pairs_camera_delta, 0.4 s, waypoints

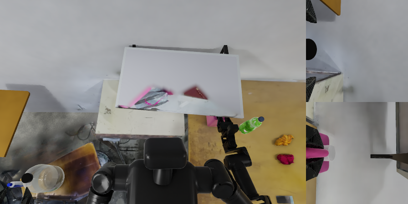R 431 29 1188, 0 -87 50, 100 -1 -1, 16. L -661 402 926, 0 -80 60, 100 0 0, 94. Camera 1338, -1 -38 -92

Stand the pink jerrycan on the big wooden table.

R: position x=+8 y=+5 z=+0 rotation rx=-0.4 ry=+0.0 rz=+0.3 grip=-16 | L: position x=+0 y=+0 z=+0 rotation rx=+0.1 ry=+0.0 rz=+0.0 grip=+1
